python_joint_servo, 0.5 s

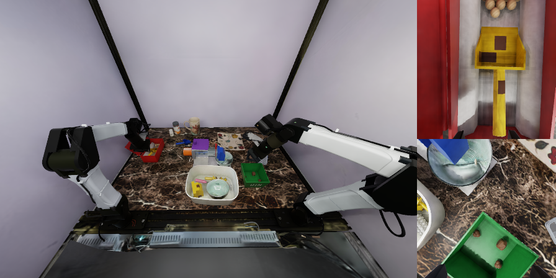R joints 38 74 69 -61 1 0, 232 -220 186, 32 24 -92, 61 -79 1, 72. L joints 3 97 70 -45 -1 1, 367 421 87, 28 3 -96, 4 -100 -2, 37. Camera -170 14 643, 76 -1 -65, -1 -100 0
right.servo_j([0.671, 1.283, 1.199, -1.064, 0.009, -0.007])
right.gripper.move(0.072)
left.servo_j([0.056, 1.691, 1.214, -0.794, -0.017, 0.025])
left.gripper.move(0.037)

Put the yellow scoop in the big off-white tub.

left.servo_j([0.034, 1.752, 1.175, -0.684, 0.012, 0.032])
left.gripper.move(0.036)
